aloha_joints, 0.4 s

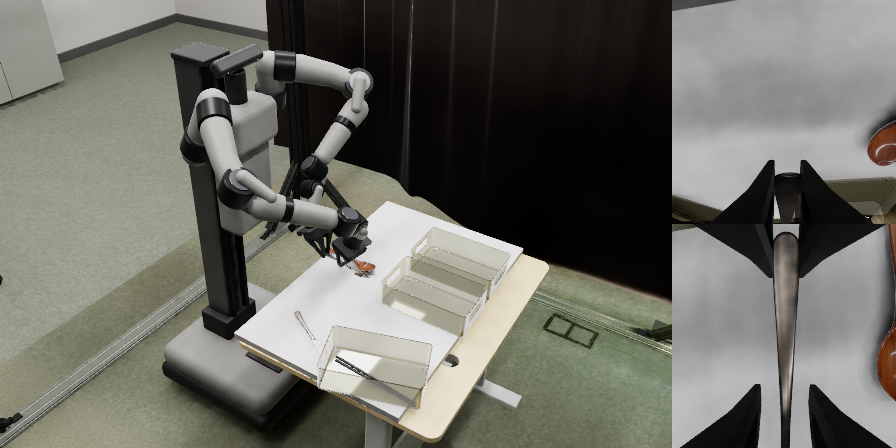R joints -61 29 -73 -82 -12 -37 -78, 364 -36 91, -34 7 -94, 20 98 0, 26. L joints -78 30 -112 -122 -61 13 -57, 288 -20 79, 41 -8 -91, 19 98 0, 13. Camera 1153 -1301 1239, -45 69 -56, 84 54 0
[-1.361, 0.527, -1.950, -2.128, -1.069, 0.223, -0.986, 0.15, -1.062, 0.503, -1.281, -1.426, -0.218, -0.654, -1.366, 0.29]

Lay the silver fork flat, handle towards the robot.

[-1.365, 0.534, -1.953, -2.131, -1.071, 0.221, -0.982, 0.00, -1.096, 0.520, -1.267, -1.427, -0.169, -0.673, -1.402, 0.31]
